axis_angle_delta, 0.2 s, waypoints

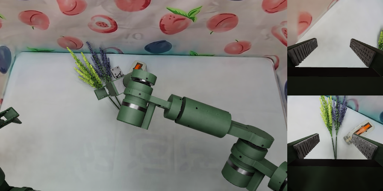R 524 91 102, 44 25 -86, 41 -91 -5, 85. L 394 428 104, 29 -2 -96, 62 -76 20, 85. Camera 59 38 921, 46 -5 -89, -10 -99 0

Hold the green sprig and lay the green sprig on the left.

right position: 0.4 -0.1 -2.2; rotation: -0.72 0.70 -0.01 1.4
